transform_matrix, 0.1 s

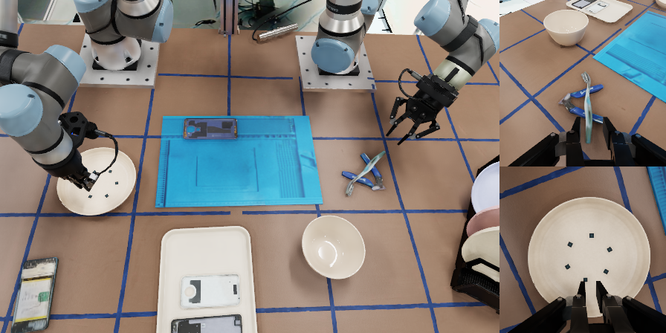R 499 -359 64, -1 1 -100, 34 94 0, 17. L 382 448 109, 42 -49 -76, -74 -67 1, 32. Camera 853 -12 814, -48 7 -88, 4 100 7
right matrix: -0.941 0.337 -0.007 0.499 0.337 0.941 0.007 -0.359 0.009 0.004 -1.000 0.064; gripper: 0.017
left matrix: 0.518 -0.744 0.423 0.382 -0.562 -0.668 -0.488 0.448 0.645 0.015 -0.764 0.109; gripper: 0.032

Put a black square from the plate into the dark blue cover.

right matrix: -0.943 0.332 -0.006 0.503 0.332 0.943 0.006 -0.364 0.008 0.003 -1.000 0.064
left matrix: 0.518 -0.744 0.422 0.382 -0.561 -0.668 -0.489 0.448 0.646 0.016 -0.763 0.109; gripper: 0.033
